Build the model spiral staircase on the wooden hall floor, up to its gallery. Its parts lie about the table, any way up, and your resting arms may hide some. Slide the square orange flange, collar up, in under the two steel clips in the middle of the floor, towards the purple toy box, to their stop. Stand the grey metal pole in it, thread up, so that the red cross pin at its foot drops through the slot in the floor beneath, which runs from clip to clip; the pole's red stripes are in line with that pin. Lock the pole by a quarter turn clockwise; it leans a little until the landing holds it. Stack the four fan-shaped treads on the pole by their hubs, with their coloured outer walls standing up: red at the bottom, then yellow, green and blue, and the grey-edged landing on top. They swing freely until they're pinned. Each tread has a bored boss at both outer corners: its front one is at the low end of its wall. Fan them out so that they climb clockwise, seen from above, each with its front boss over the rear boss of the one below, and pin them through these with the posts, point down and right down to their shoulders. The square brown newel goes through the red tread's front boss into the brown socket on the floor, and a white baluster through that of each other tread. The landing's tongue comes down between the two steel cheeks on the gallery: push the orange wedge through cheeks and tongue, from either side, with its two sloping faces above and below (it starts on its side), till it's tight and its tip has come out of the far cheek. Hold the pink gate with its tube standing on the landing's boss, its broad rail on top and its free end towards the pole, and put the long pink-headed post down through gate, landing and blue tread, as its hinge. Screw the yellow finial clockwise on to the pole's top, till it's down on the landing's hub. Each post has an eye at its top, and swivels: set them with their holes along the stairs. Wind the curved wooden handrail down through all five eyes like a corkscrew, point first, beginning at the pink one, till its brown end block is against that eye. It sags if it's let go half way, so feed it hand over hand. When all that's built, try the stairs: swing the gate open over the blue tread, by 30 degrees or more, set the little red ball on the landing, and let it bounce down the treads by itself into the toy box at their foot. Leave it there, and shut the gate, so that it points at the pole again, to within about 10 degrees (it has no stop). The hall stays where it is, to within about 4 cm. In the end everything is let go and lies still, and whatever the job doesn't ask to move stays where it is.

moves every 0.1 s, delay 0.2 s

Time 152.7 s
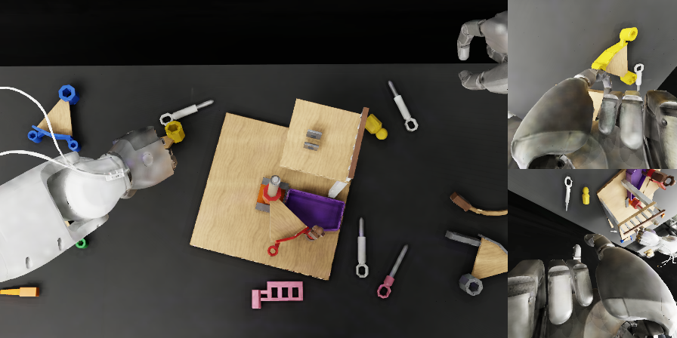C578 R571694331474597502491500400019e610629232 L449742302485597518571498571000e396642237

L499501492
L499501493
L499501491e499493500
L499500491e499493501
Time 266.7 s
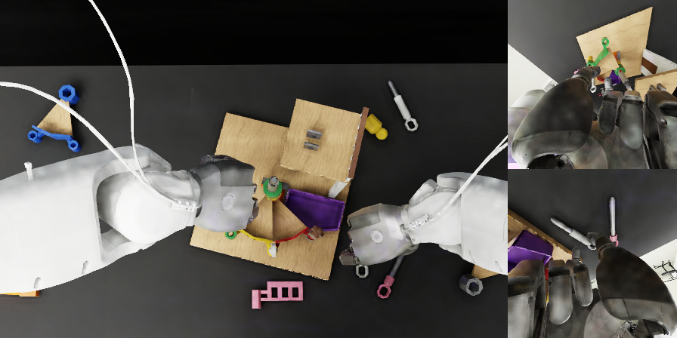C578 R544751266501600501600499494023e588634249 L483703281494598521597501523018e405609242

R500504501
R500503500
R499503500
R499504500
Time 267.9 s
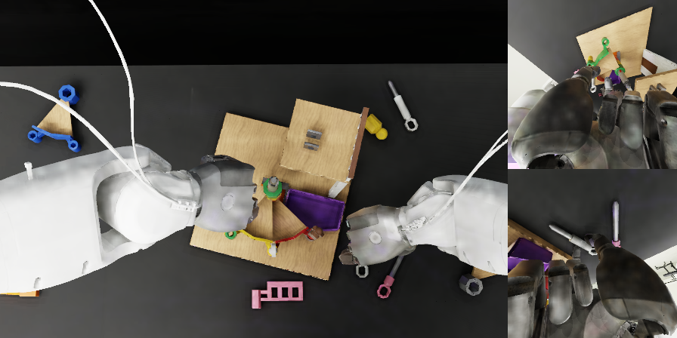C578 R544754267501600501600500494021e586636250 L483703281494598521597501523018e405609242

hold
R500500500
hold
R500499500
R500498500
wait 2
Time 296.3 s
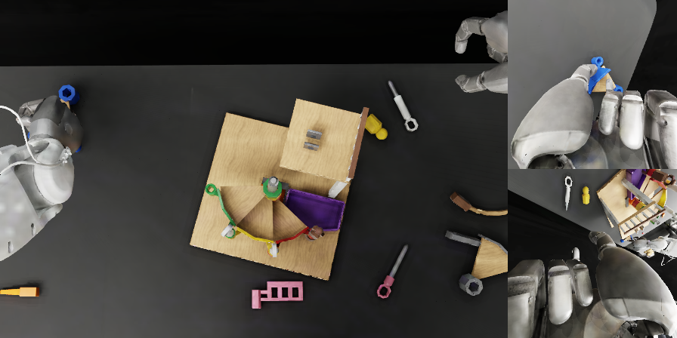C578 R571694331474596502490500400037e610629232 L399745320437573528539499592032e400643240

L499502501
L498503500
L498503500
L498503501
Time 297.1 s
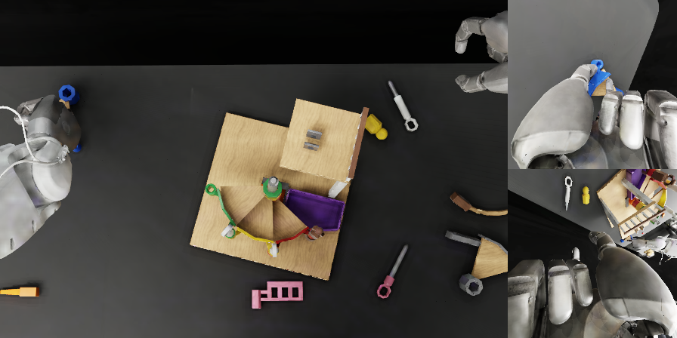C578 R571694331474596502490500400037e610629232 L398747321437573527538499592032e401644241

Le503497503
hold
hold
hold
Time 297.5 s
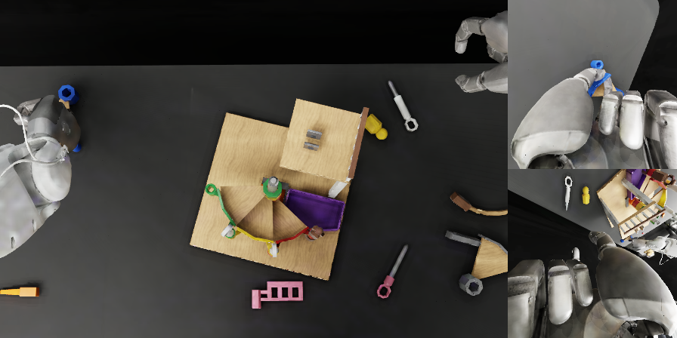C578 R571694331474596502490500400037e610629232 L398747321437573527538499592002e401644242

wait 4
L500497500
L500494500
L499483500
L499474500
L498466501
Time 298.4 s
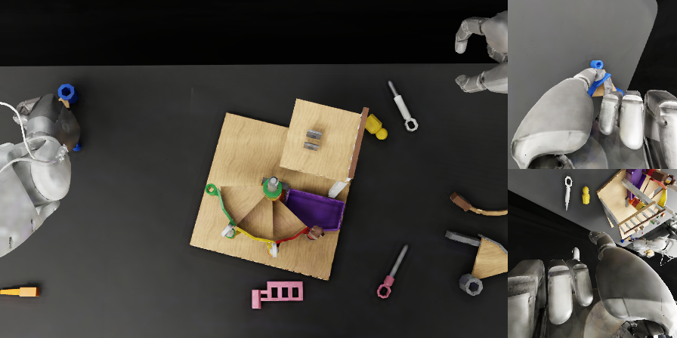C578 R571694331474596502490500400037e610629232 L398744321437573527538499592002e400641241

L499462501
L499470501
L499479501
L499490500
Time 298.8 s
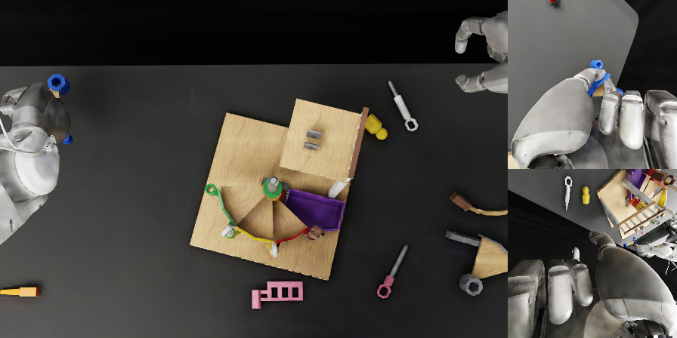C578 R571694331474596502490500400037e610629232 L398730321437573527538499592002e395633237

L499497500
hold
hold
hold
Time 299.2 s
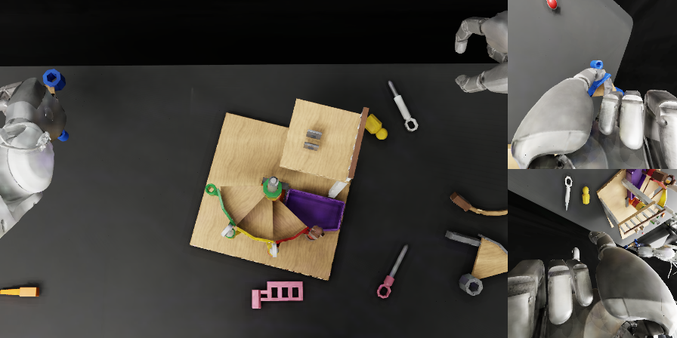C578 R571694331474596502490500400037e610629232 L398727321437573526538499593002e394631236

L500500500e500500500
L501502498500499499500e500500500
L503503496499498496500e499500499
L505504495498497494500e498500498
L506505493498496493500e498501498
L509507490498495491500e497501497
L511507489498495490500e497501496
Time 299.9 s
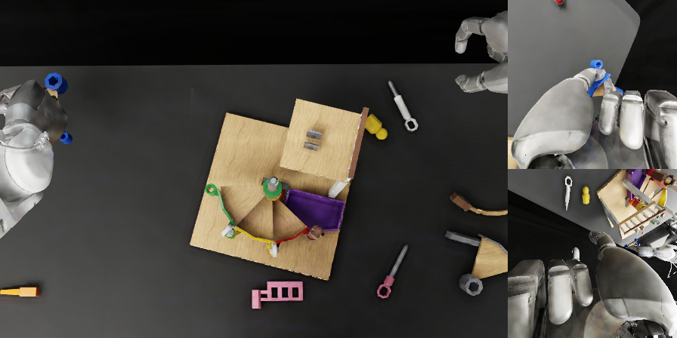C578 R571694331474596502490500400037e610629232 L400729318443579521533498594002e393631235

L512507489497494489500e497501496
L514507488497492487500e497501496
L516507486497492485500e496500495
L517506486497491484500e496500494
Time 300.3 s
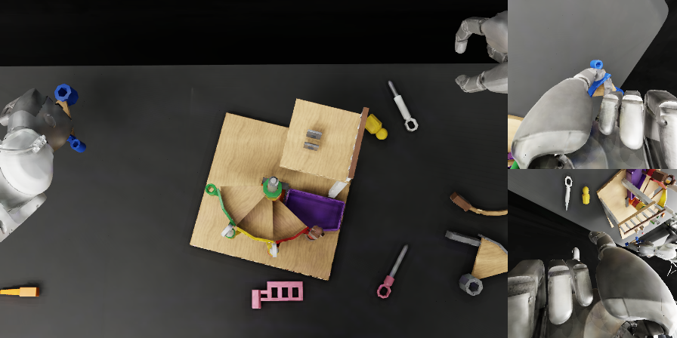C578 R571694331474596502490500400037e610629232 L405732314455588513524498597002e392631233

L519505486496490483500e495501494
L521503487496490482500e495501494
L523501487497489482500e495501493
L524499487497488481500e495501493
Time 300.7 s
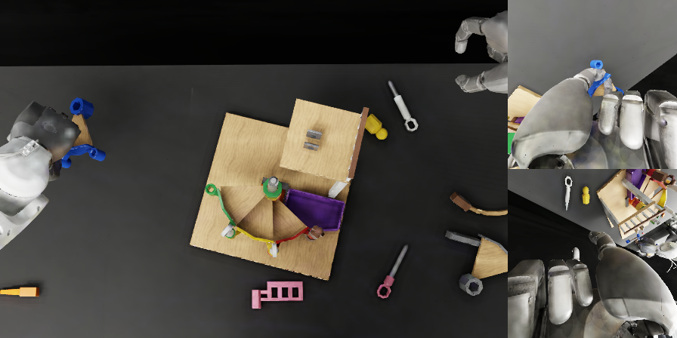C578 R571694331474596502490500400037e610629232 L413734307478598502509499600002e390632231

L524498489497487480500e495501492
L524495490496486480500e495501492
L524493491496485479500e495501492
L523490493497484479500e494501491
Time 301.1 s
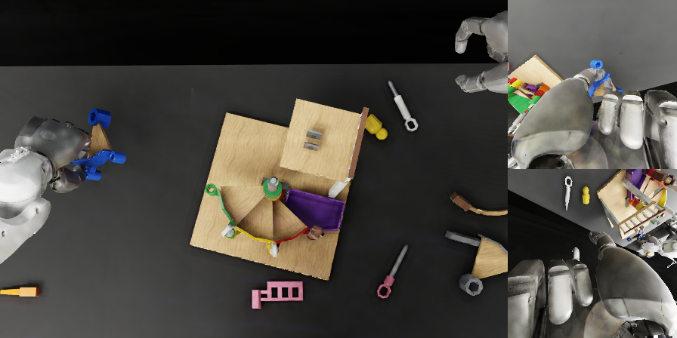C578 R571694331474596502490500400037e610629232 L424734302509600495489506599002e387632228

L522488494497484479500e494501490
L520487496497483479500e495501491
L518486498496482479500e495501491
L516484499496481479500e495502490
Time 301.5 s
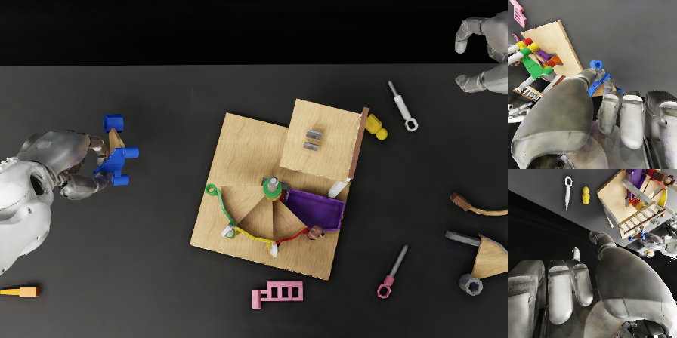C578 R571694331474596502490500400037e610629232 L434729299542591497468518593002e385633224

L514483500496481479500e495502489
L511484501495481480500e495502490
L508484501495480481500e495501490
L505484502495479481500e495501489
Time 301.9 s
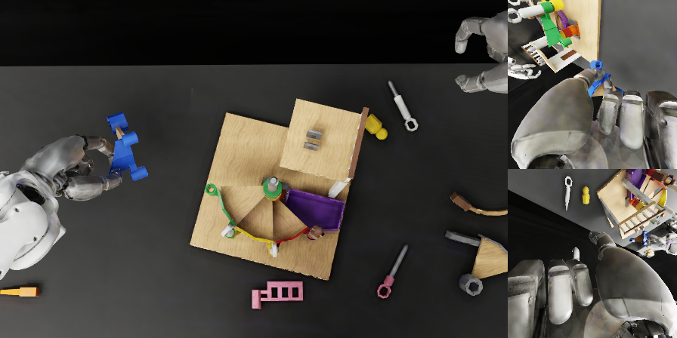C578 R571694331474596502490500400037e610629232 L440722298568573507451538579002e383633219

L502485502494479481500e495501489
L500487501493479482500e496501489
L498488501493480483500e496501489
L497490500492480483500e496501489
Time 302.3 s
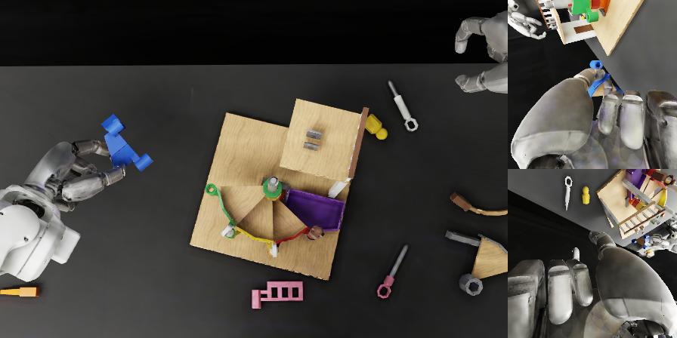C578 R571694331474596502490500400037e610629232 L441716298582550528443563553002e380634214

L496492498491480484500e496501489
L495494496491480485500e496501489
L494496496490481485500e497501489
L494498494489482486500e497501489
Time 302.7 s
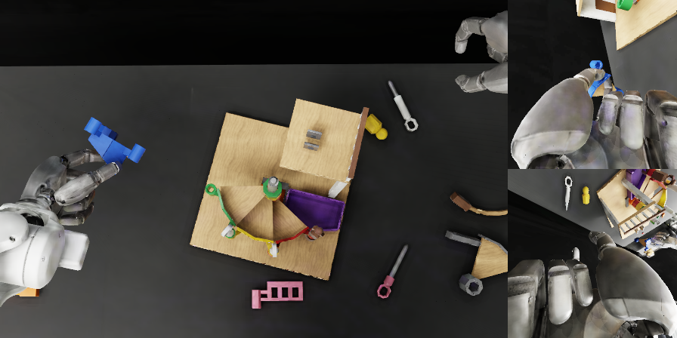C578 R571694331474596502490500400037e610629232 L440713297581537545448580529002e379634210

L494499491489482487500e497501489
L495500490489483487500e497501489
L496501490489484487500e498501490
L498502488488485488500e498501491
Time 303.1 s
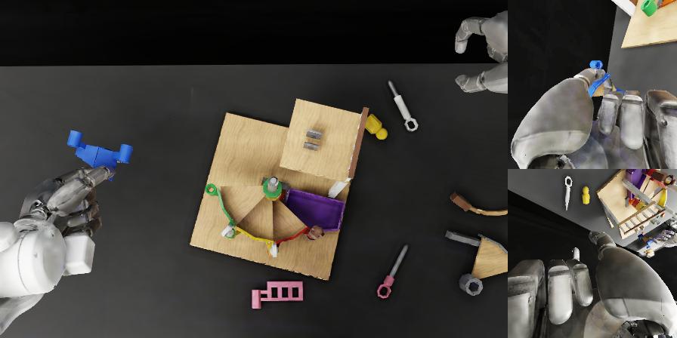C578 R571694331474596502490500400037e610629232 L438712293573529562465594498002e378635205

L499503487488486489500e498501491
L500503486488487489500e498501491
L501503485488488490500e498501491
L502502485489490491500e499501492
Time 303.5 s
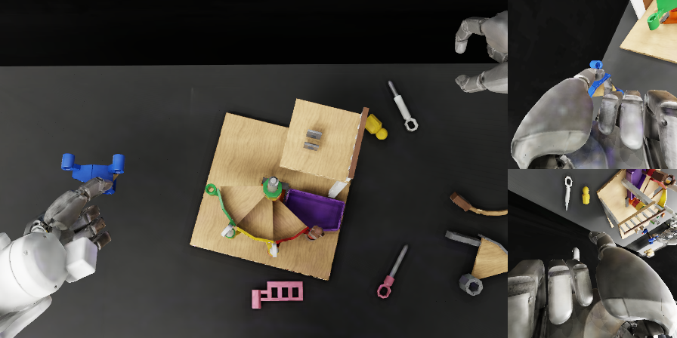C578 R571694331474596502490500400037e610629232 L438713287564530571485595474002e377635201

L503503485489491491500e499500492
L504502486490491491500e499501493
L504502486490492492500e499501493
L504502486490493493500e499500494
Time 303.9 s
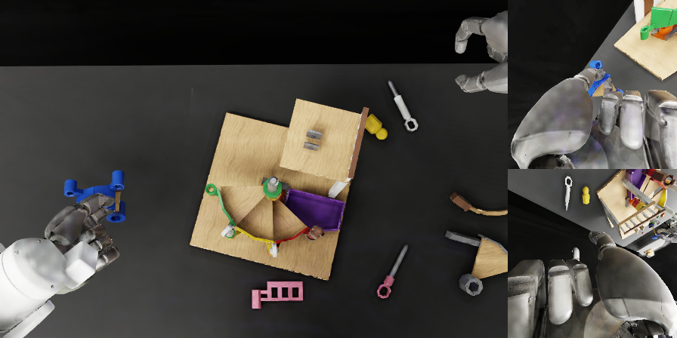C578 R571694331474596502490500400037e610629232 L440714281558533574501591459002e376635198

L505501487492494494500e499500495
L505500489493495495500e500500496
L504500491494496495500e500500496
L503500493495497496500e500500497
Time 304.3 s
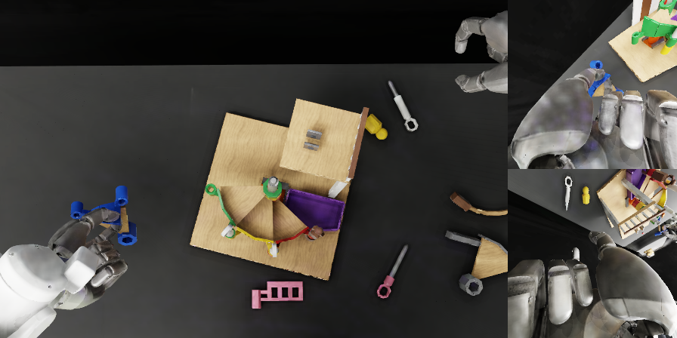C578 R571694331474596502490500400037e610629232 L442714275555537575513584448002e376636196

L503500493496498497500e500500498
L502500495497498498500e500500498
L501500498e500500499
Le500500500
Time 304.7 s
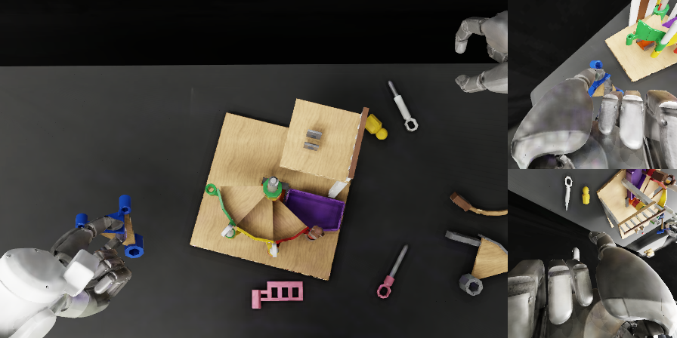C578 R571694331474596502490500400037e610629232 L444714273554539575520580444002e376636195

hold
hold
hold
hold
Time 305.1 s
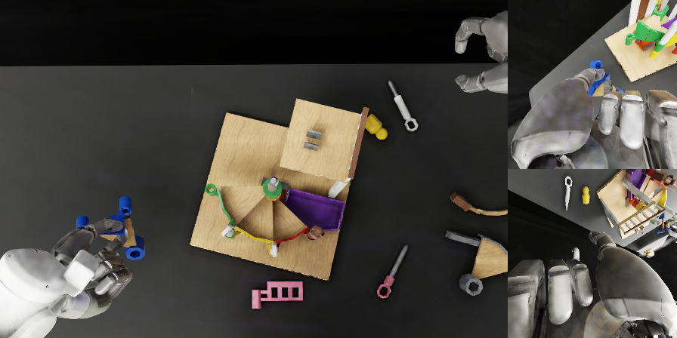C578 R571694331474596502490500400037e610629232 L444714273553539575520580444002e376636195

L501502499499500499500e500500501
L502505497496499497500e500500504
L504510495493497495500e501500508
L507514493490496494500e502500513
L509518491487495493500e502501516
L511520490485493492500e503502519
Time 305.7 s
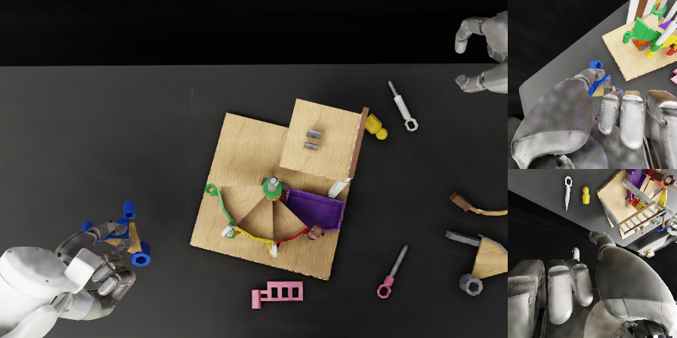C578 R571694331474596502490500400037e610629232 L445718270553544573527572436002e376636198

L513523488483492491500e504503520
L514523488483491490500e505504522
L516522487482489490500e506505522
L516521489482489491500e508508522
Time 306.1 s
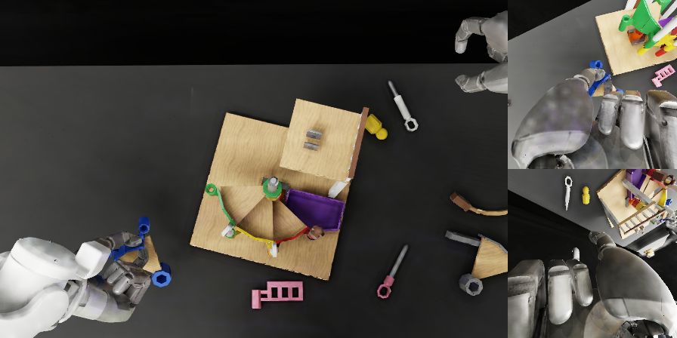C578 R571694331474596502490500400037e610629232 L451727266551554567545549426002e378637207

L517522490483489491500e508509521
L518520490484488492500e509510520
L517518491485489493500e509510518
L515517492486490494500e509511516
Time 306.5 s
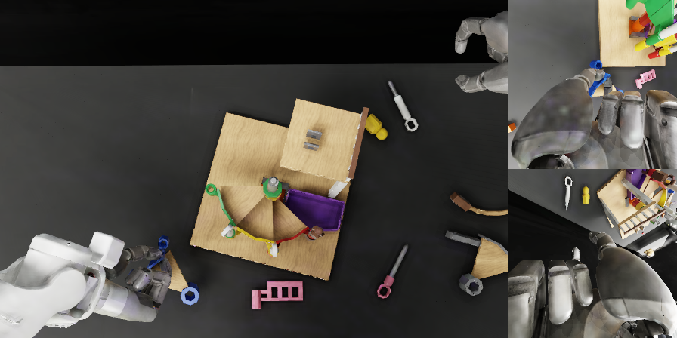C578 R571694331474596502490500400037e610629232 L458736261547565560564522426002e382641216

L514514493487490495500e508510513
L512512495490492496500e507508510
L508509497493495497500e506506508
L505505498496497498500e503504504
